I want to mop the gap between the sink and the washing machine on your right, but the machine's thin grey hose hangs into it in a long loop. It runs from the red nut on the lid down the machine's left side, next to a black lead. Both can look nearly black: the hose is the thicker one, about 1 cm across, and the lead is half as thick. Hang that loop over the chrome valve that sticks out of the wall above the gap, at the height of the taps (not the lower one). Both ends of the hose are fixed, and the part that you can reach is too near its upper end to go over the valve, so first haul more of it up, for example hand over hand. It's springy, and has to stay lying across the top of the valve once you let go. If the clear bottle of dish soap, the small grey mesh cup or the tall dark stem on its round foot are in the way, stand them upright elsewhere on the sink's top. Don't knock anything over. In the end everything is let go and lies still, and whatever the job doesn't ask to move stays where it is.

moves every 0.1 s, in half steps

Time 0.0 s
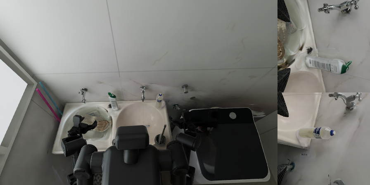C558 R571776379477557579596498529095e564768260 L404780370519559578597499477095e415767250

L553492484504520498500
L604484469508540495500
L621486459506546494492
L617488458506544494492
L617486460506544496489e471468458
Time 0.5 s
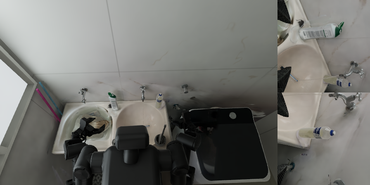C558 R571776379477557579596498529095e564768260 L430775363548553570584498445089e414763241

L617488460506544496492e458468469
L615488460506544498492
L618490462506544496495
L622488463506542494493
L622492465504540494494
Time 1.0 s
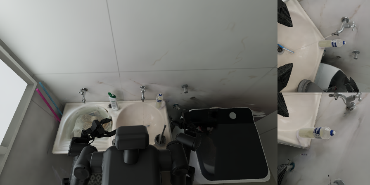C558 R571776379477557579596498529095e564768260 L460772353573547550557499418079e406759241

L624494469504538494492
L622496473504536496494
L623498475504534496493
L623498477504532496495
L623500477502532496493
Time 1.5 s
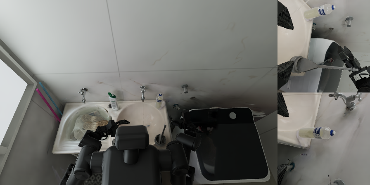C558 R571776379477557579596498529095e564768260 L491772346586543527530499405069e401764257

L623500479502532496495
L623500481502530496493
L625498481502530494495
L611496482504528494494
L595498485504524496500
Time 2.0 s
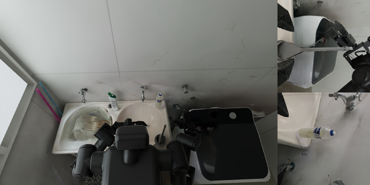C558 R571776379477557579596498529095e564768260 L518772342592539506507499400062e408770277

L573500489502518498500
L557500490500514498500
L538500493500510498500
L526500496502506500500
L512500499
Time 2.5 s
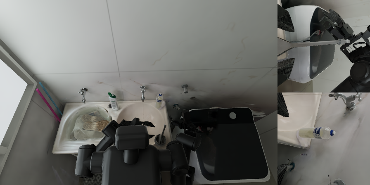C558 R571776379477557579596498529095e564768260 L531772340593538496496500400060e415771286

L506498500e497498510
Le495498508
hold
hold
hold
L532514498496502500493
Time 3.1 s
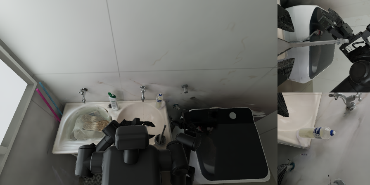C558 R571776379477557579596498529095e564768260 L533773340593538496495500400059e416771288

L562526498492502499493
L572526495492502499486
L568524495492502501490
L554518496496502500482e526498528
L538512499500502500486e510496525
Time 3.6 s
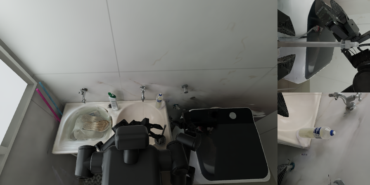C558 R571776379477557579596498529095e564768260 L548779339593537492494494400041e425772292

L516506501502502500460
L508500499500500498463
L504498500500500498474
L502498500500500500489
L502498500500500500489
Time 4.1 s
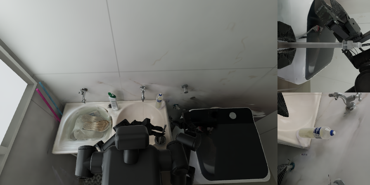C558 R571776379477557579596498529095e564768260 L549780339593537492494494400013e426772293

L502498500500500500489
L500482500
L498466502
L489444509508494497490
L479434518514488499490e479492518
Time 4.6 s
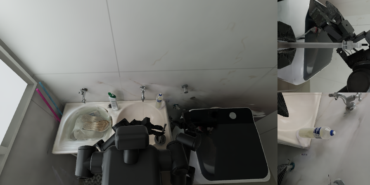C558 R571776379477557579596498529095e564768260 L548775339592538494495495400013e426772295

L485458513510492499490e481494515
L494484504506500500490
hold
hold
hold
L473498510502492500490
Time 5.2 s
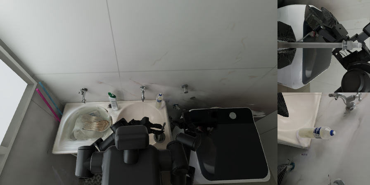C558 R571776379477557579596498529095e564768260 L545770341593538500500499400013e423771295

L447498520500484500490
L414498536500474500490
L395498543500468500490
L385500544500466500490
L385498544500466500490
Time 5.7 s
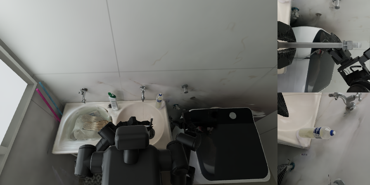C558 R571776379477557579596498529095e564768260 L522769351590538522524500403013e412771281

L385498544500464500490
L385500544500464498490
L385502544498466498490
L383504546498464500490
L385500552500462502490
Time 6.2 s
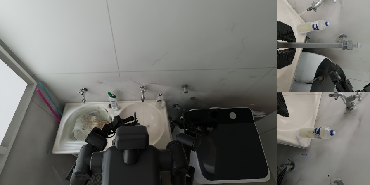C558 R571776379477557579596498529095e564768260 L496769362580537546550500413013e406768263

L389500552500462500490
L390500558500460500490
L392500562500458500490
L394500568500456500490
L397500569500456500490
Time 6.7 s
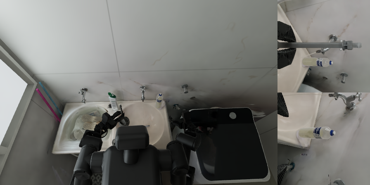C558 R571776379477557579596498529095e564768260 L469770377559538571577500437013e413768255

L399502571500456500490e523512516
L399502573502456500490e518512527
L412508566502464500490
L428514557500470498490
L451524544500480500490
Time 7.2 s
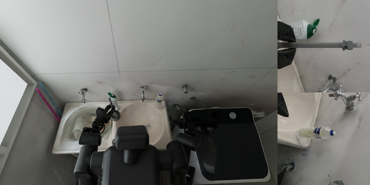C558 R571776379477557579596498529095e564768260 L445773395530538588595500468013e420772261

L472530534500488500490e487498509
L485528521500492500490e474496504
L489520513
L496510506
L500504502
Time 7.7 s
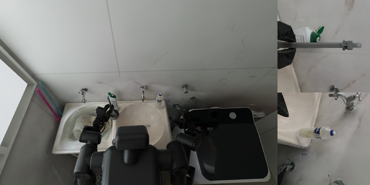C558 R571776379477557579596498529095e564768260 L441778399525538589596500473013e417771262

hold
hold
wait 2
L500504500500500500504
L502508500
L502510500
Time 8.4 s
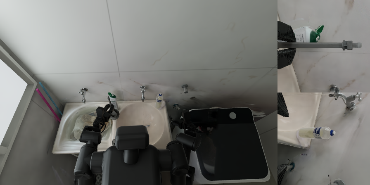C558 R571776379477557579596498529095e564768260 L442778399526537589596500472013e417771262

L500512498e476492496
L498512500e470492494
L498514498
L500510498
L500506498500500500522
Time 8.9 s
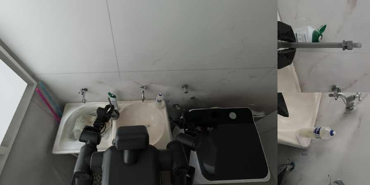C558 R571776379477557579596498529095e564768260 L442780399525537589596500473014e414770261

L500504500500498500522e490496499
L500504500500498500518e490496499
L500506498498500500508
L498506498
hold
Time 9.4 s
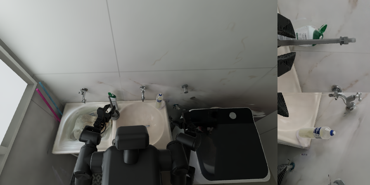C558 R571776379477557579596498529095e564768260 L442780399525538589596500473034e413770261

hold
hold
hold
hold
hold
hold
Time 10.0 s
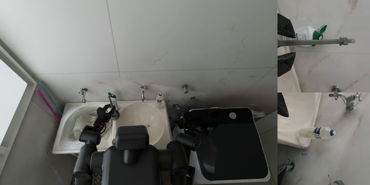C558 R571776379477557579596498529095e564768260 L442780399525538589596500473034e412769260

L492490472500500500518
L484478445500500500518
L478468419500502500528
L475464406500502500520
L476470415500500502513e482452411
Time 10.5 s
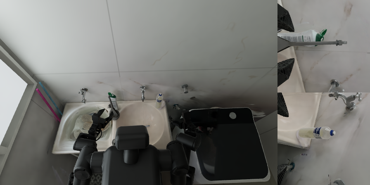C558 R571776379477557579596498529095e564768260 L438774385526537589596500473061e411765247

L481478433498498502505e481452427
L489492463
L497496486
hold
hold
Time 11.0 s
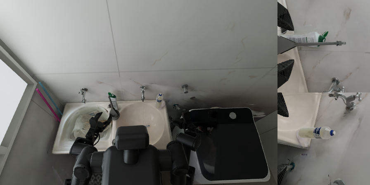C558 R571776379477557579596498529095e564768260 L435771377524538589596500474066e409759238

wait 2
Re500500500
R500500504e502500498
R499502508502500498500e502498498
R499502514504500498500e502498494
R495504514504502498500e503496492
R497506516506502498500e505496490
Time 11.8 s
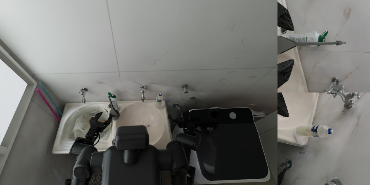C558 R570775383479555581596496528095e564768260 L435771377525538589596500473066e409759238

R493504519508502497500e505494488
R497506520506504500500e507494489
R494502523508504499500e509494491
R496500524510508499500e509494489
R494502523508510503500e511492487
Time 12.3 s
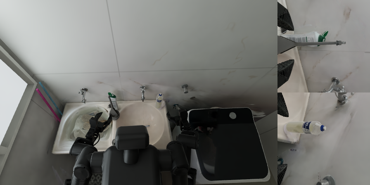C558 R569775388483548586597493523095e566767257 L435771377525538589596500473066e409759238

R496500522508510505500e511492489
R502498522510512505500e511492487
R505500518509516509500e511492485
R507504512507518512500e511490485
R513504509505522514500e511490485
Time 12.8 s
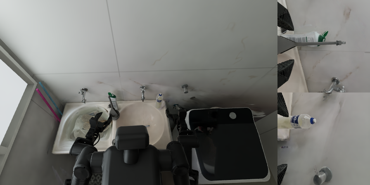C558 R570773394494538592600500506095e569764254 L435771377525538589596500473066e409759238

R518510505503524516500e513490487
R524514498501526516500e513490485
R529524490497530518500e513490485
R533530484493530521500e513490487
R537538477491532521500e513490487
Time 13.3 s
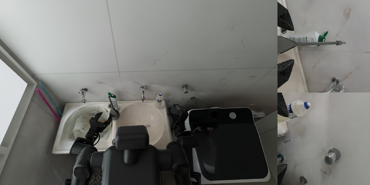C558 R578777393513539591596518479095e572762251 L435771377525538589596500473066e409759238

R540544471487534519500e511490487
R537556461483532521500e511490489
R537558455481532521500e511488487
R534564445477534520500e511488489
R530564442475532518500e511490489
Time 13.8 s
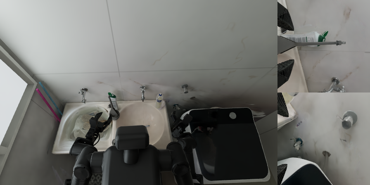C558 R588791382531557576579529446095e575760248 L435771377525538589596500473066e409759238

R524568436475528518500e509490489
R519566432475528518500e509490489
R515564429473526516500e509490491
R509556431473522514500e508492493
R505548435475520514500e508494495
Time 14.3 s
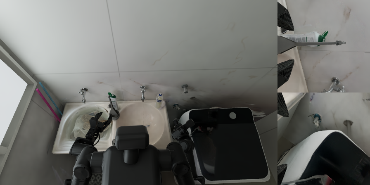C558 R592806364536577552559524423095e577757246 L435771377525538589596500473066e409759238

R504542442477516512500e506494496
R502536448481514509500e506494496
R501526458484512507500e504494496
R498520468488506505500e504496498
R499512482494504502500e502498498
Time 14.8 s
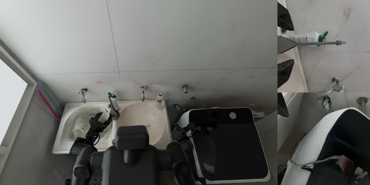C558 R592813354535586537549517415095e578756245 L435771377525538589596500473066e409759238

R501506490e502498500
R500504496
hold
hold
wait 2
R513534487502516502482
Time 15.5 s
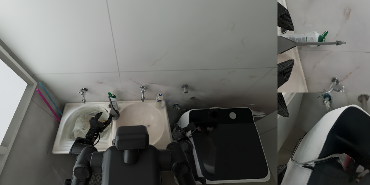C558 R593814353536586536547517413094e577757245 L435771377525538589596500473066e409759238

R524568474504534502482
R520586465502540504469
R514582469504538506476e468512500
R518578473506536506467e486508505
R522578472504532502476
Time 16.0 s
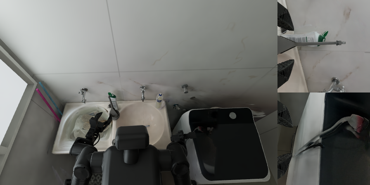C558 R599832346544585527518521404058e568760243 L435771377525538589596500473066e409759238

R519574479502526502482
R515568489502518504491e504510522
R518554497502510502500e531502520
R518544501
R512532503
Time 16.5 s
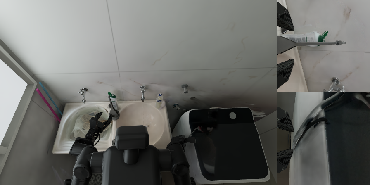C558 R605849342547586522504523403040e567762248 L435771377525538589596500473066e409759238

R508522503e529496512
R506512504e537492511
R506508506
R502504504
hold
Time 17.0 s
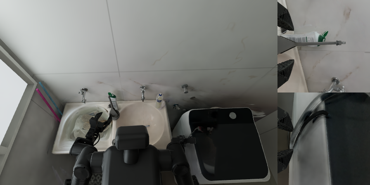C558 R606852342547586522504523403040e572762249 L435771377525538589596500473066e409759238

R498498504
R498500504
R498500504
hold
hold
hold
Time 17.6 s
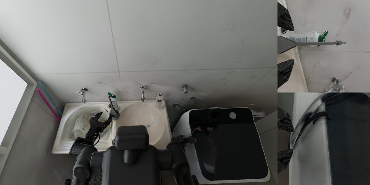C558 R606851342547586522504523403040e572762250 L435771377525538589596500473066e409759238

R508500499500500500488
R516500497500500500488
R516498497500500500462
R508500495500500498468e514494499
R502500498500500498479e512496501
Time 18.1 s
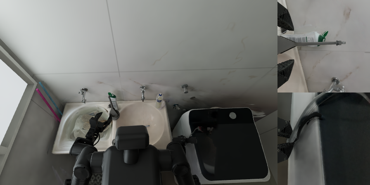C558 R608851343547585523503524403010e573761250 L435771377525538589596500473066e409759238

R498504494498498500491
R499504492498500500491
R499504492498500500491
R484464503502488494491
R469424514505478488491
